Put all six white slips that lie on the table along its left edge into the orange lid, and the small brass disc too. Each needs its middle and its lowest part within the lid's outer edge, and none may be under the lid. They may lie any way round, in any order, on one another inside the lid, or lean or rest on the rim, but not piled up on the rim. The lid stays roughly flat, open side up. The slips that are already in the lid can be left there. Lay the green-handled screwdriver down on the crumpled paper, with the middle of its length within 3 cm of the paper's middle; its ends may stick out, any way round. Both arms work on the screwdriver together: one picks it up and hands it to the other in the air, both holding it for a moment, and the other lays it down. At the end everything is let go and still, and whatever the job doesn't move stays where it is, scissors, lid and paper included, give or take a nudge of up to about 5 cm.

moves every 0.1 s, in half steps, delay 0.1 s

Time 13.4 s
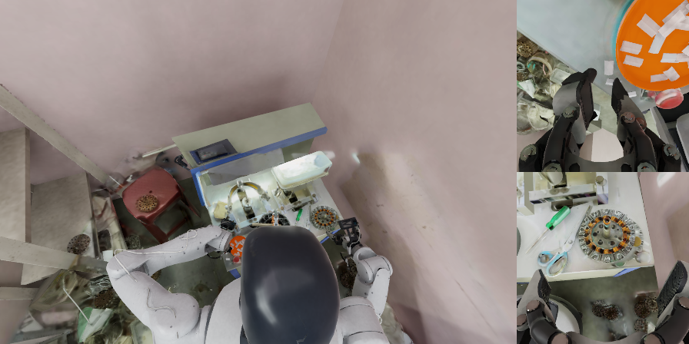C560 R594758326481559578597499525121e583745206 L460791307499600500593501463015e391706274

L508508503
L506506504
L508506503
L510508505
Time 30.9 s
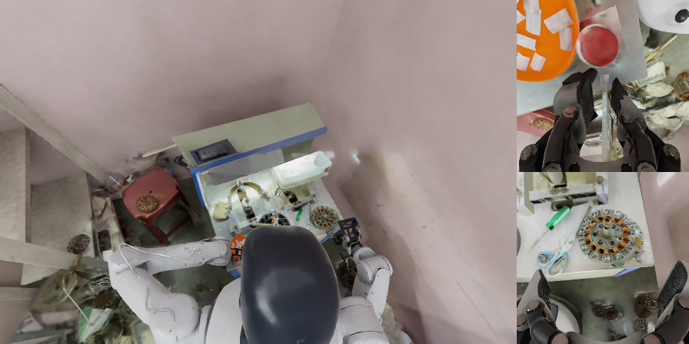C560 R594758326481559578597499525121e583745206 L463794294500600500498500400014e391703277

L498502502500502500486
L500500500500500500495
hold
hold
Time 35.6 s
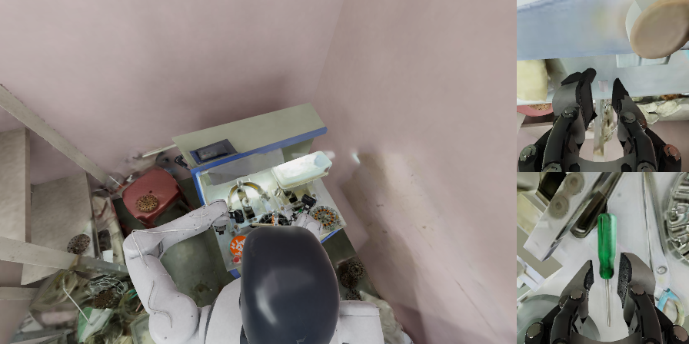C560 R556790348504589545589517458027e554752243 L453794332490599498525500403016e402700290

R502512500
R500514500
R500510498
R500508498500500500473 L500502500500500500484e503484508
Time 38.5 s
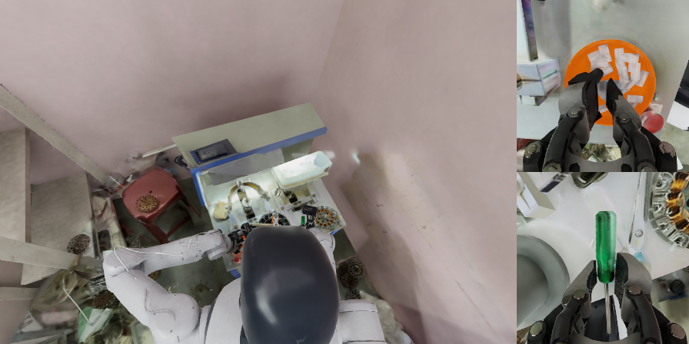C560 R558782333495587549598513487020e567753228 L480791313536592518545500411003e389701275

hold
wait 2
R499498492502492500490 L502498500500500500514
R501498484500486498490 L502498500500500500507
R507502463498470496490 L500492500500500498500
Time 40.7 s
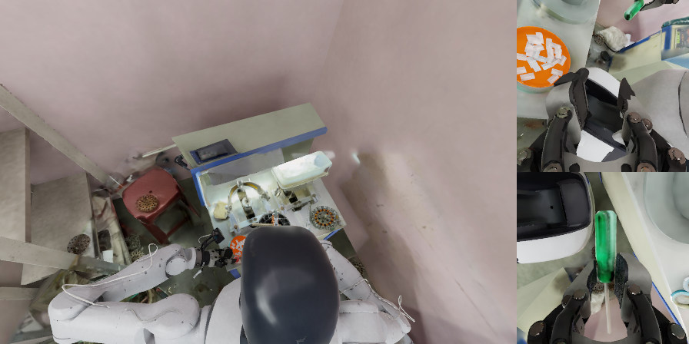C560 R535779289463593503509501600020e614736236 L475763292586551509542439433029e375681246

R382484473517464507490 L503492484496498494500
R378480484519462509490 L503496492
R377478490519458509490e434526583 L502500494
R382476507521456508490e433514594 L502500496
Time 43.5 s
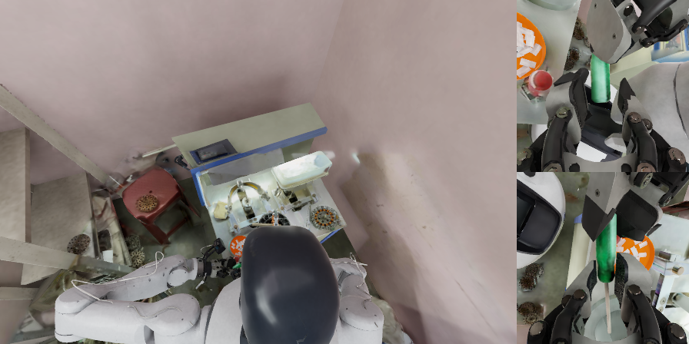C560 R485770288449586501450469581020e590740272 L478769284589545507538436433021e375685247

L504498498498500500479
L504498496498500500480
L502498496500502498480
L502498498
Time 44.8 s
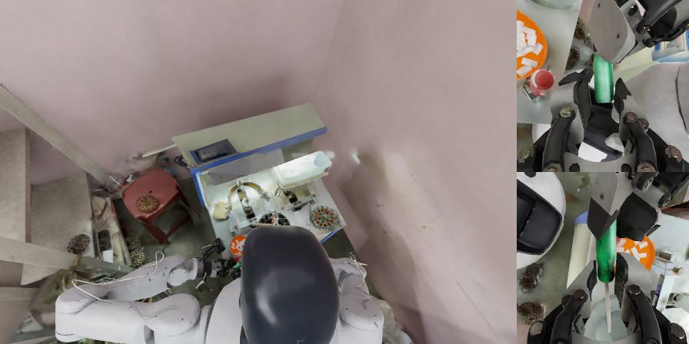C560 R485770289449586501450469581021e590740272 L479769283589545507538436434021e376685247

R500500502500500500512
hold
R498500496
R498500496
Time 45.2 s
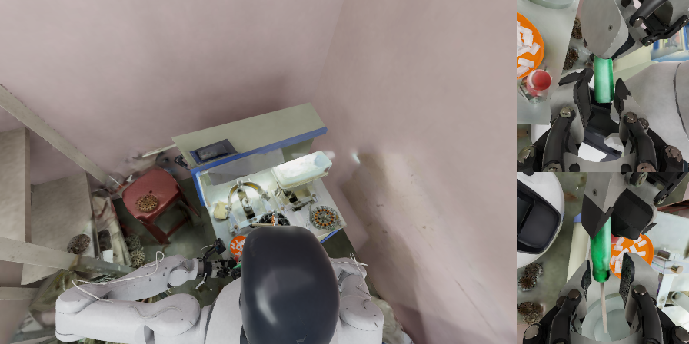C560 R485770289449586502450469581033e590740272 L479769283589545506537435434021e376685247

hold
R508486497
R516470497
R546474498498512494500e542464525
R574486494491524489500e564456517
R604512492487534483500
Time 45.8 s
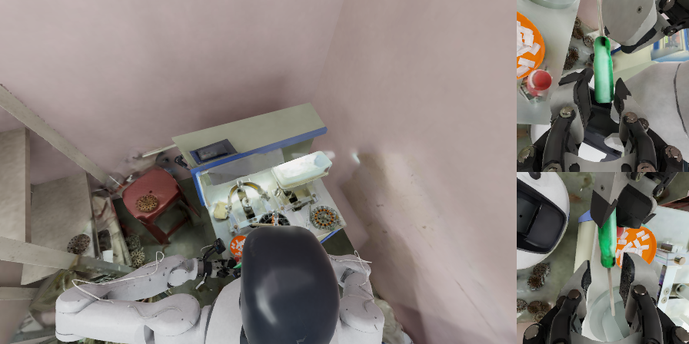C560 R491765287451587501455473585033e595736274 L479769283589545506537435434021e376685247

R617528489482542481500
R624532490481544483500e597454456 L491500507502494506490
R624528500481542485500e603434456 L481500516505490510490
R630526514485538489500 L462500529511484517490
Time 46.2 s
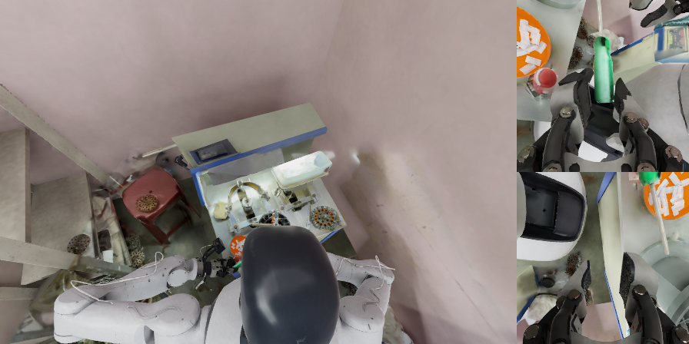C560 R513770285461592502480489597033e612728267 L477769284588547510541437434021e375683246

R628522522489536493500 L445502544516476525490
R632522524487536493500 L434498551518470529490
R631522528488536495500 L430498556520466530490
R631520536494536494500 L435502559521464534490
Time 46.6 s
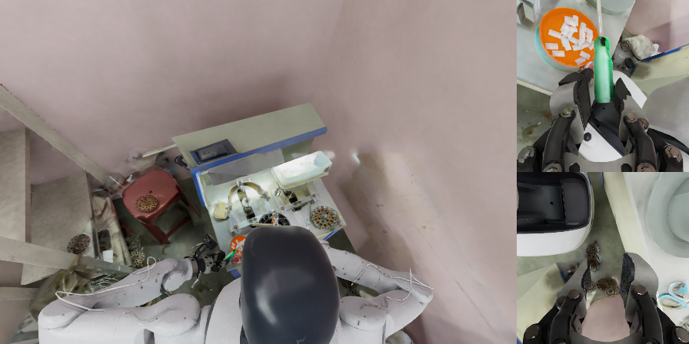C560 R536773289463593502504499600033e630712254 L465770295573561532565455438021e375676240

R630520540495534492500 L441506563521464534490
R628518546498530494500 L455508568521468532490
R625516552500530496500 L462516573518470531490
R625514552500530494500 L480520576518472529490
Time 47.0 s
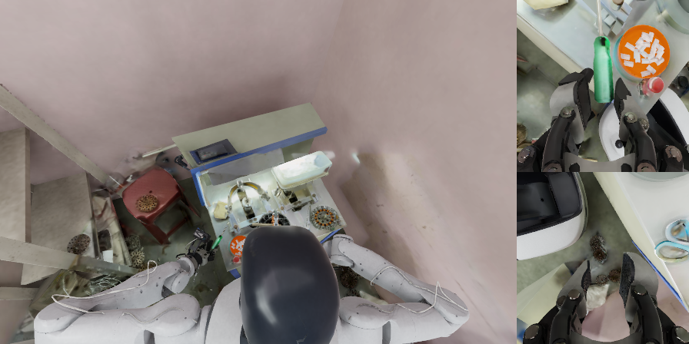C560 R563777300466594509529502596033e638694243 L450773312538569561590488458021e375678242

R619514555500528496500 L486526581518472529490
R617514557502528496500 L495526585518472527490
R619512557502530496500 L495528587518472529490
R615510557502528498500 L514528579511482509490e534584547
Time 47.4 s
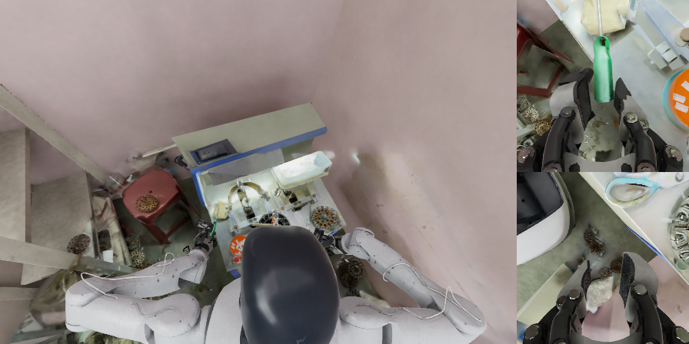C560 R583779309469594514545501589033e639687239 L445778327509566574597512477021e378691253

R615510559502528498500 L530526572503492490490e528564522
R608512568502530498500 L517526559499492486490
R596512577502530500500 L518524549497494486490
R566516595500516500500 L515520537499496490490
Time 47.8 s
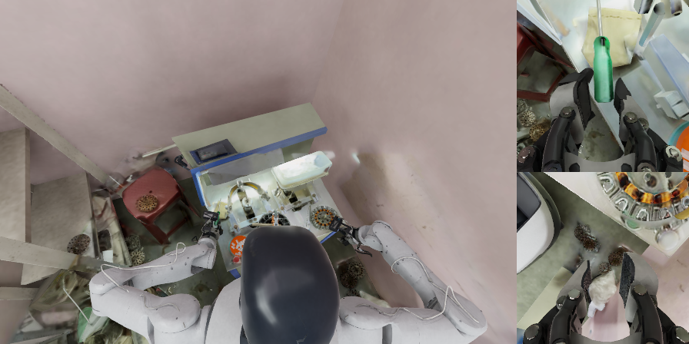C560 R605781322473594521562500578033e639689241 L449783341507564576599508485021e383703260

R543518611 L510516527499498492490
R516518625e456614580 L507514515
R506516624e443602591 L503508512
R487524589502502506500 L504504506
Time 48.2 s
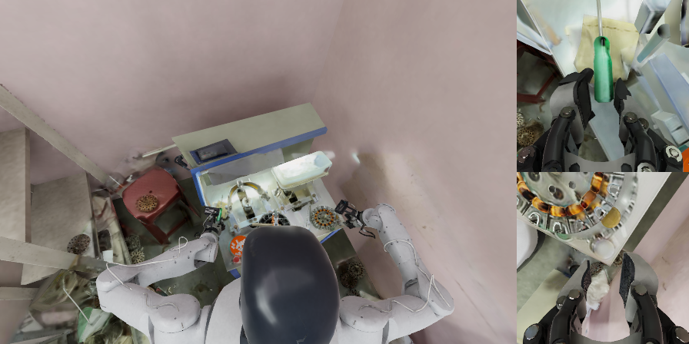C560 R615785343476595521565499576033e634705253 L451786346509565576599503486021e385707262

R485526557 Le501508492
R488520529 Le499508490
R491514511
R496508502
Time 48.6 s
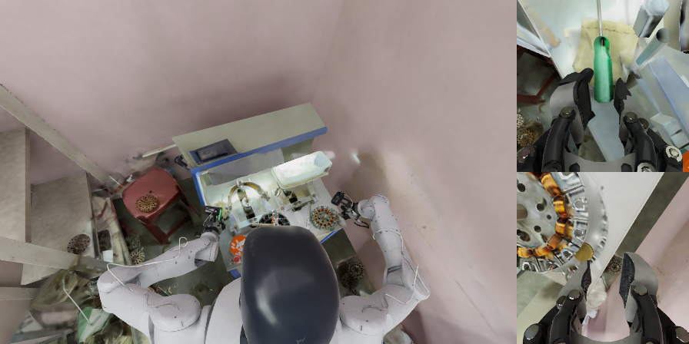C560 R613790353474594522566500576033e627713263 L452786346509565576599503486021e386708262

R500504500
R500502500
hold
R498504500 L500504500
R496508498 L500508498
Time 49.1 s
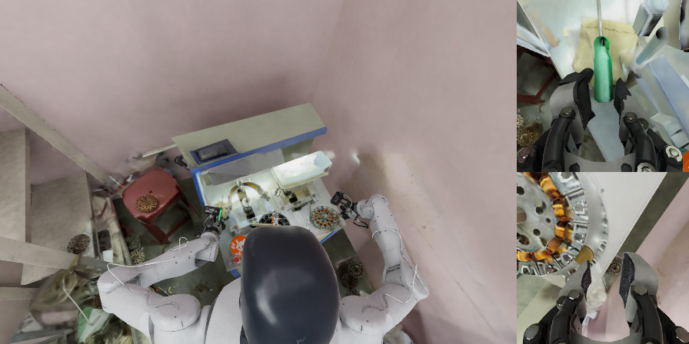C560 R613790354474594522566500576033e626714263 L452786346509565576599503486021e386708262

R492510499 L498510498
R494512496 L500508500
R494510496 L500510500
R498510498 L500512498
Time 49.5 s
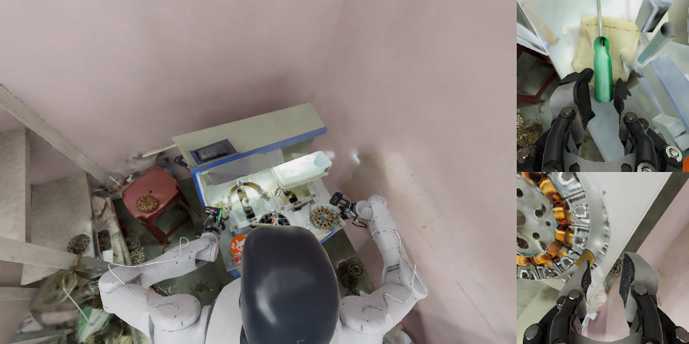C560 R612792354474594523566500576033e626714263 L452788346509565576599503486021e386709262

R500510498 L500512498
R500510498e504490502 L500508498
R500512498e504490502
R500500500 L500500500
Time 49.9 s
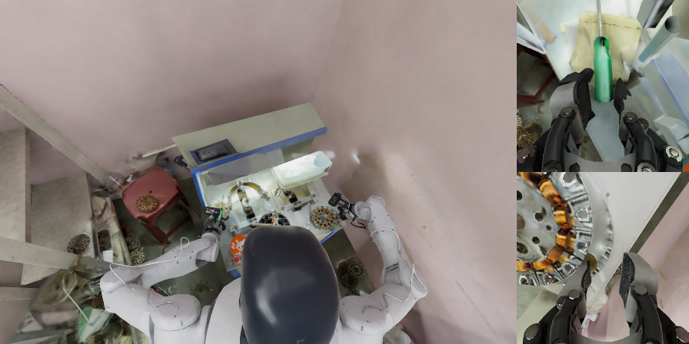C560 R611793354474594523565500576033e626714264 L452789346509565576599503486021e387710262

R500500500
hold
hold
L500500500500500500514
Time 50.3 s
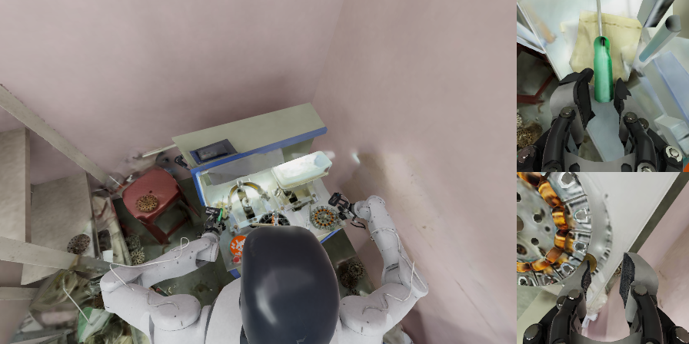C560 R611793354474594522566500576033e626713264 L452789346509565576599503486021e387710262

L500500500500500500507
hold
hold
hold
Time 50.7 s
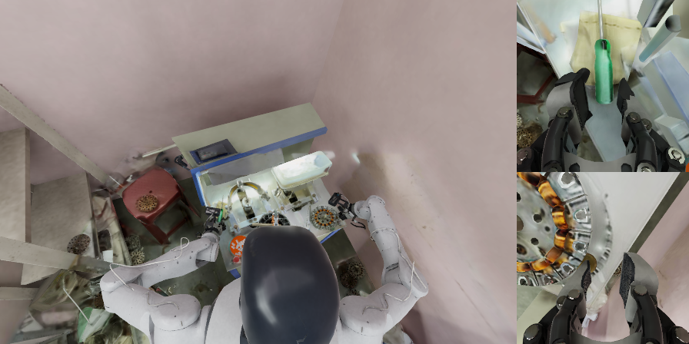C560 R611793354474594522566500576033e626713264 L452789346509565576599503486028e387710262

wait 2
R500504500
R502504498500496502500
R504504496
R509504489500492500500
R513504485500488498500
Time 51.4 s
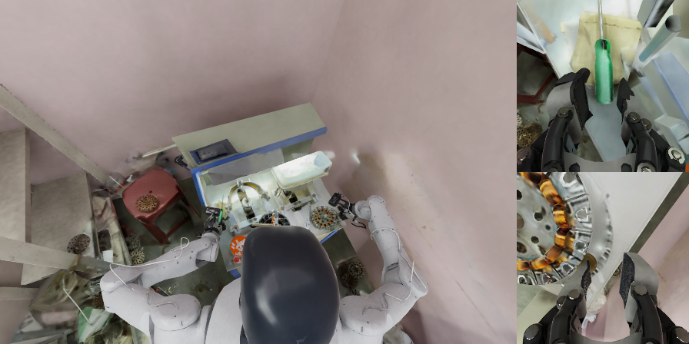C560 R611793354472594522563500578033e626713264 L452789346509565576599503486028e387710262

R517506483500490498500
R515506485498490500500e508482499
R515508485498492500500e508482503
R515506489
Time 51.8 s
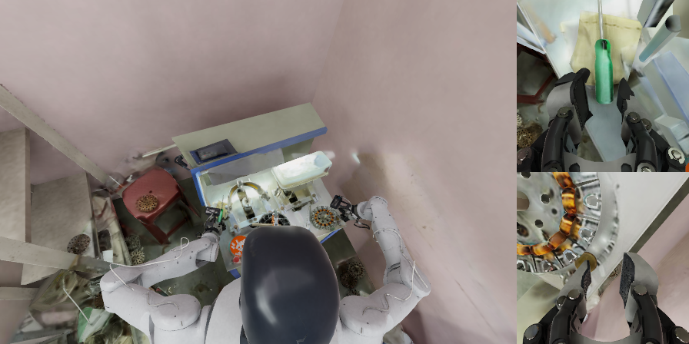C560 R613793352470593520556500583033e627711264 L452789346509565576599503486028e387710262

R515506487498496496500
R513506485498492498500
R515506485498492498500
R513506489
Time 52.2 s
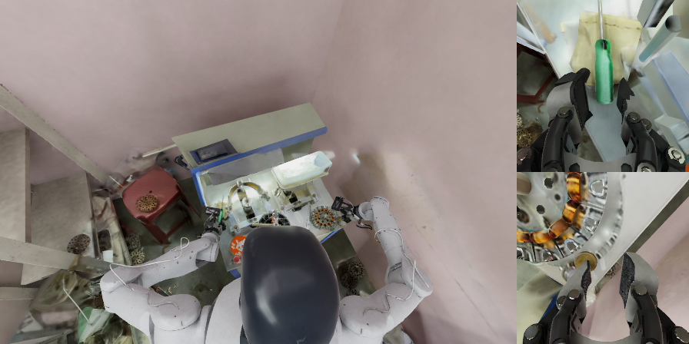C560 R614793350469593519552500586033e628710264 L452789346509565576599503486028e387710262

R507506491e506486502
R506506494e504486502
R507506493
R506506494
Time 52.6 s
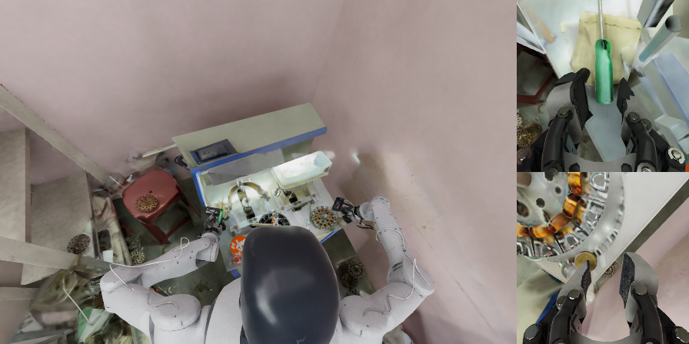C560 R615793350470593518551500586033e628708264 L452789346509565576599503486028e387710262

R500500500500500500500
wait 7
R500494498
R502486498
R495482492
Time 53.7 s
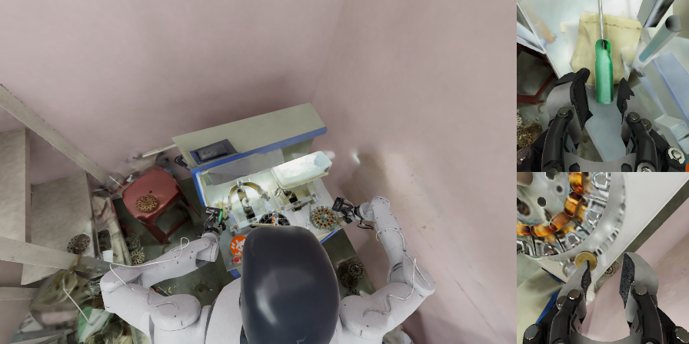C560 R615793349470594518551500586033e629708263 L452789346509565576599503486028e387710262

R489482487
R486492479
R488500477
R493502485e509484489
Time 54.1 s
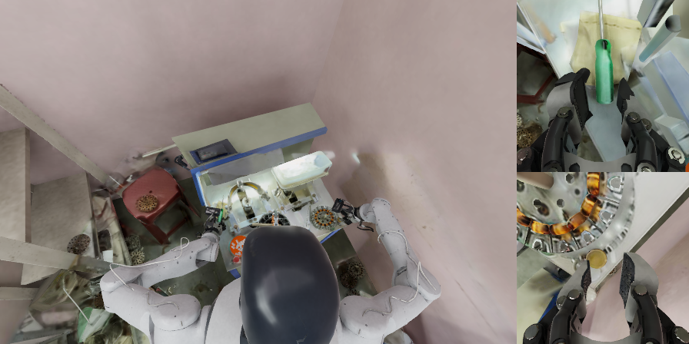C560 R613791347470594518552500586033e631706261 L452789346509565576599503486028e387710262

R498500494e506488498
R500494502
R498494504
R498496504
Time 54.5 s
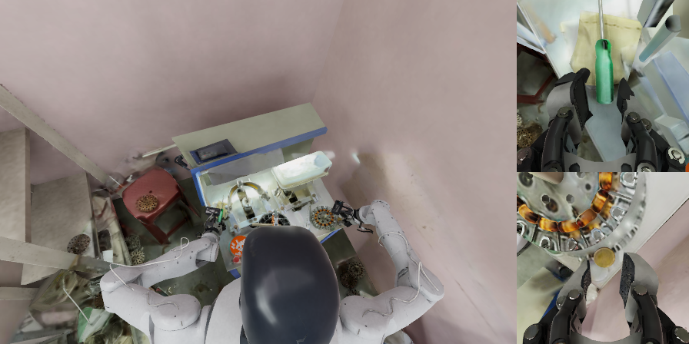C560 R613792345470594518551500586033e632704260 L452789346509565576599503486028e387710262

R498496504
R498496502
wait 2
R498502500
R496506496
R496508494
R498512494
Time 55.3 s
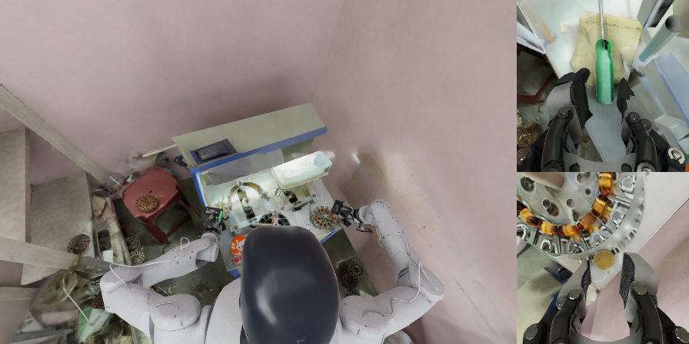C560 R612791345470593519552500586033e632704260 L452789346509565576599503486028e387710262

R500514496
R500512496
R500512496
R500514496
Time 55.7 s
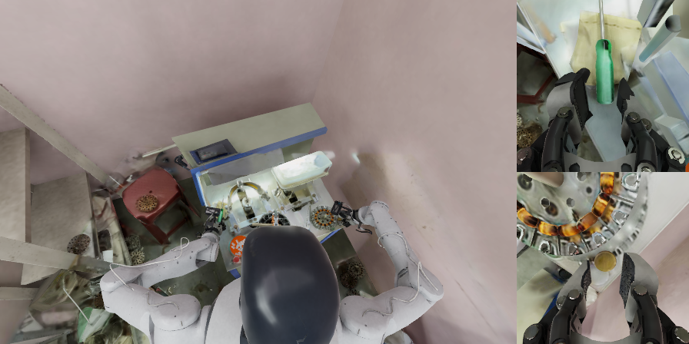C560 R612793345470593519551499586033e631705260 L452789346509565576599503486028e387710262

R500514496e500492504
R498514496e500492506
R502514496
R500500500500500500500
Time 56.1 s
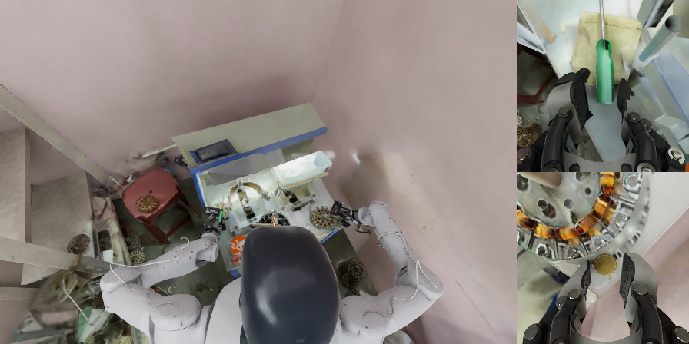C560 R612794345469593519551499586033e631704261 L452789346509565576599503486028e387710262

R500500500
hold
hold
R500504498500500500467
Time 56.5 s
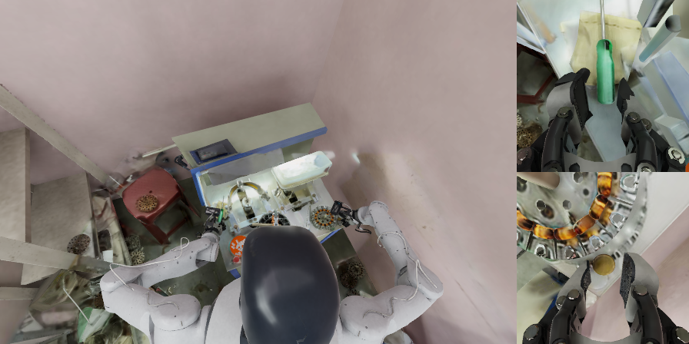C560 R612794346469593519552499586034e631704261 L452789346509565576599503486028e387710262

R500506498500500500467
R500504498500500500478
R500504498500500500478
R500504498500500500478
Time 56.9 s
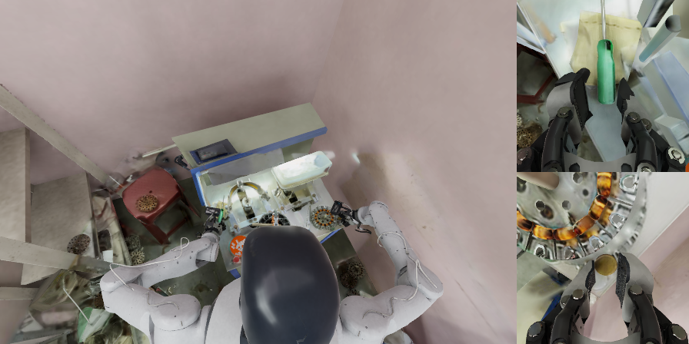C560 R612794346469593520552499586023e631704261 L452789346509565576599503486028e387710262

R500504496
R500504496
R500504496
R500504496
R500504496
R500496496 L500496498
R500490494 L498492494
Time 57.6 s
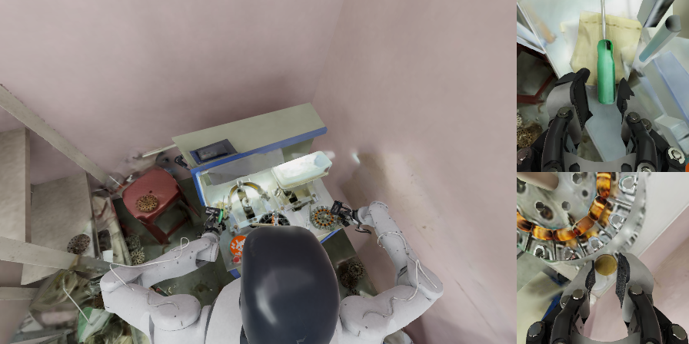C560 R611794346469593520552499586023e632704261 L452789346509565576599503486028e387709262

R499468492 L495482488500500504500
R497450492 L493474485500502506500
R495454456500496496490 L492470477503504508500
R489468415498490494490 L485472467503502510500
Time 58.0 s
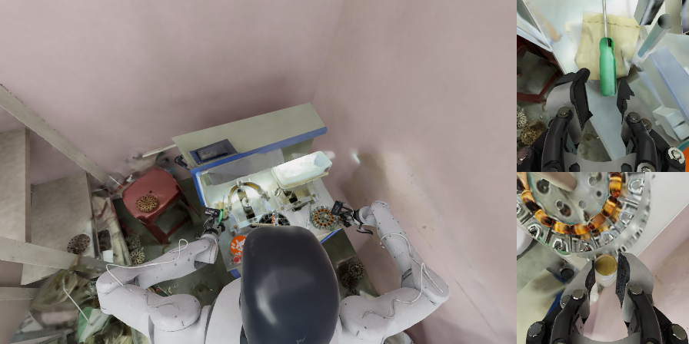C560 R610788343469593519551500586023e634700257 L450785344507564576599506485028e385707261

R481486385493488493490 L482476451503504514500
R477492381493488493490 L477476442503506518500
R446496396496486494490 L461474437500514504500e465440439
R423498412498486496490 L447470438497522492500e457404419
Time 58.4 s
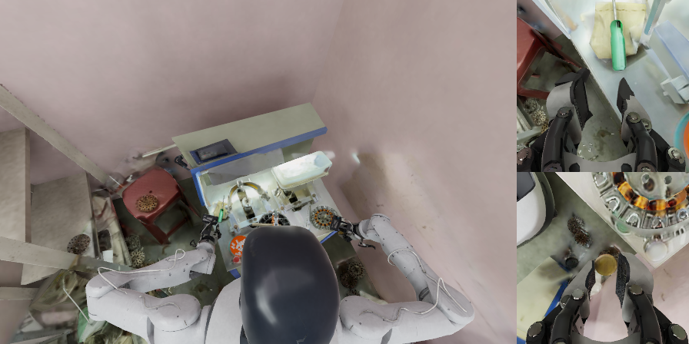C560 R604785320473595514544499590023e638691244 L446779332509563577597513478028e380696254

R402500426498484498490 L423470440497522490500
R398502434498486496490 L427470440497524486500
R391500440500484498490 L430474451497520488500
R387500439500484500490 L439482461497516492500
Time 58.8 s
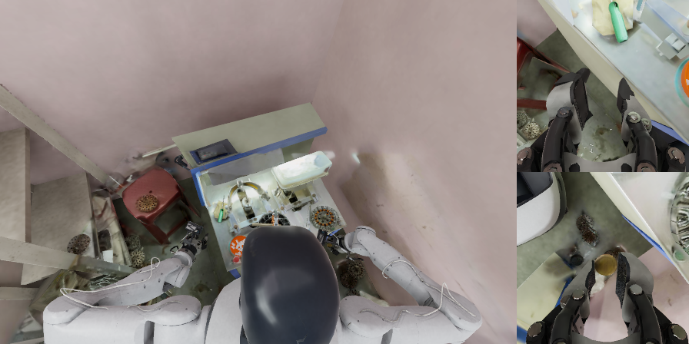C560 R587785308475596511536499593023e639689242 L435773322527562574593504462028e375678242

R387502439498484498490 L456490475500508496500
R387502439498484498490 L471494484500504498500
R381498445500484500490 L489498491
R381498447500484500490 L492502497
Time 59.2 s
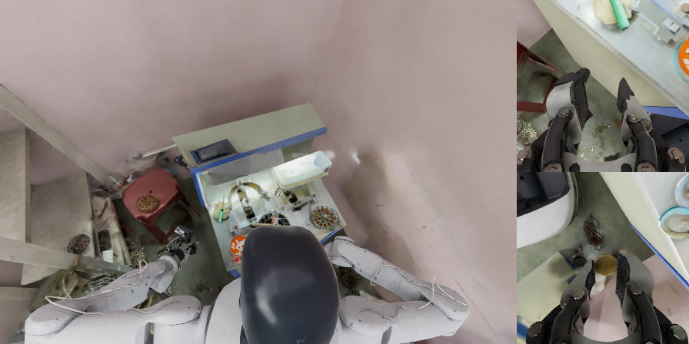C560 R565786297477597508527498596023e637696247 L428771318535561571590500456028e375668237

R376496454500488500490e459596545
R374496458500492500490e442612551
R365492463498496502490
R365490469500500500490
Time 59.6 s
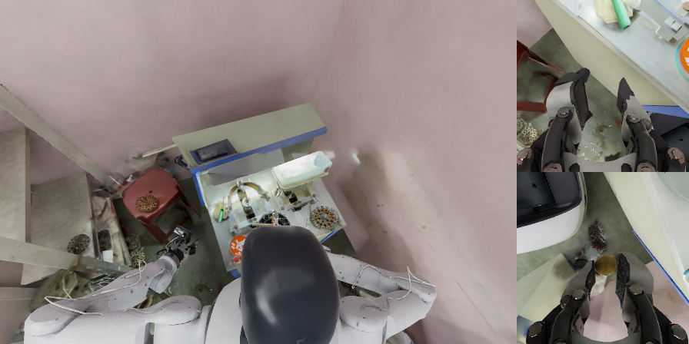C560 R543786288481598507522497597023e628714257 L428771317535561571590500456028e375667237

R366490479502500500490
R366490483502500498490
R367490499502500496490e371488649
R375490520506498494490
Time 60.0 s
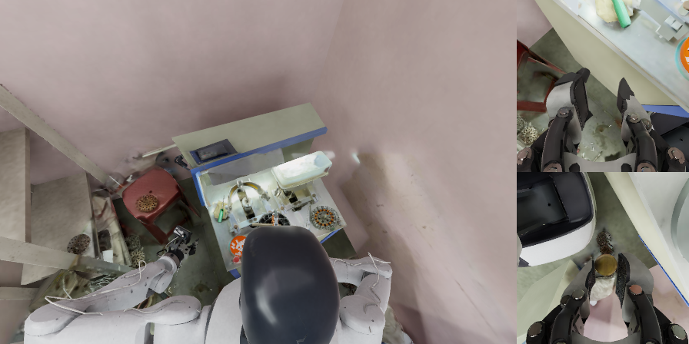C560 R518785283484598506526498597023e606728274 L428771317535561571590500456028e375667237

R382490550514500497490
R386494559516500501490e385478563
R400498574514502503490e405474548
R411500587514502503490
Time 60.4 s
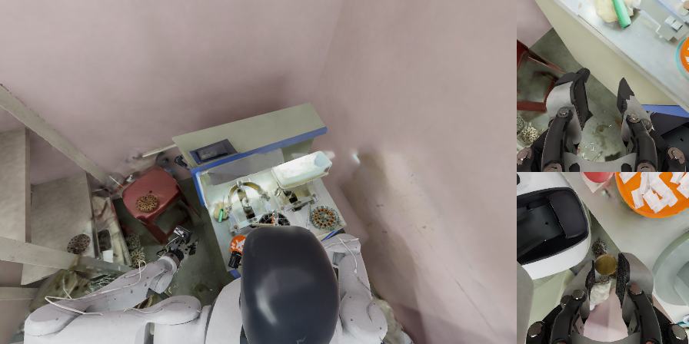C560 R495785292486598513527491596023e582724293 L428771317535561571590500456028e375667237

R419504593514502501490
R423506588514504501490
R450516556508504501490e451476516
R476528524e475480512
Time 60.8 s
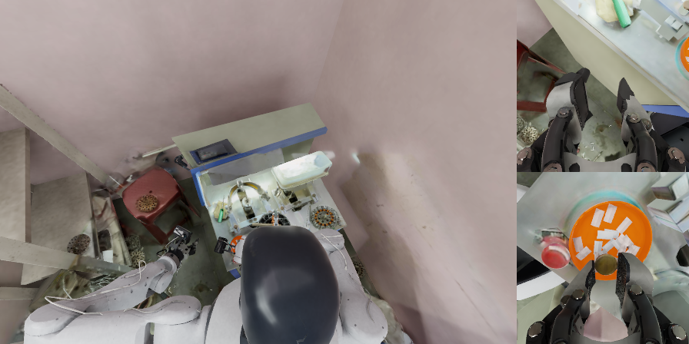C560 R480787308485596522529483594023e568721297 L428771317535561571590500456028e375667237

R495526512
R498516506
R498506502502498502514
R498504500502500502508e497478512
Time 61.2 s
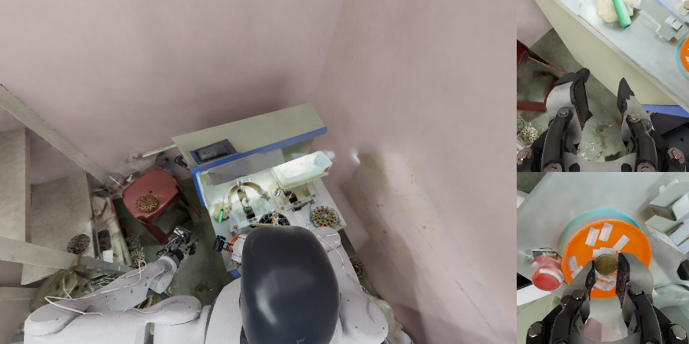C560 R478791311485596523529482594023e565719298 L428771317535561571590500456028e375667237

R500502500500500500505e497478512
R501496508
R498496504
R500498502
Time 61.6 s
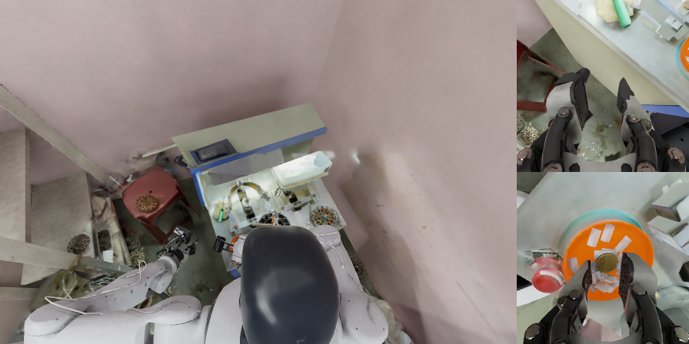C560 R478792310485596523529482594031e565717299 L428771317535561571590500456028e375667237

R500500500
hold
R500484502
R500468502
R512448475496498500500
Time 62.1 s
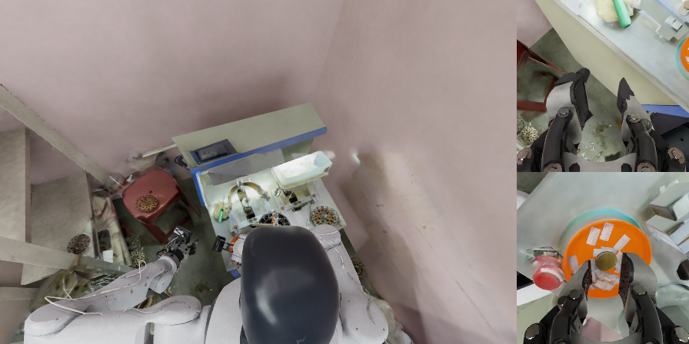C560 R478790310485596523529482594031e565715300 L428771317535561571590500456028e375667237

R528436448490496501500e528454522
R533446437488494501500e530452522
R536460445492494499500
R529478458494496498500
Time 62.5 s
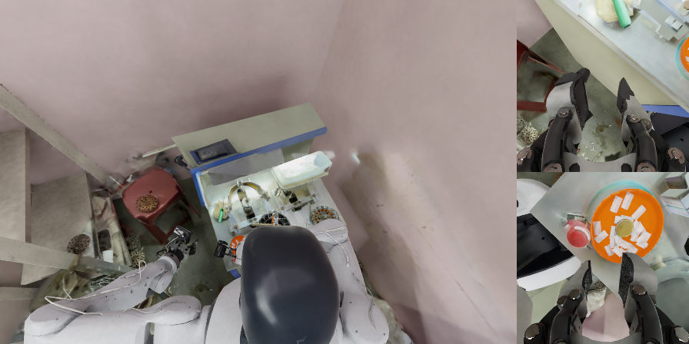C560 R483779300484598515527489596031e570709303 L428771317535561571590500456028e375667237

R516486473496498500500
R509492489e503472510
R504496498e497474510
R503498508
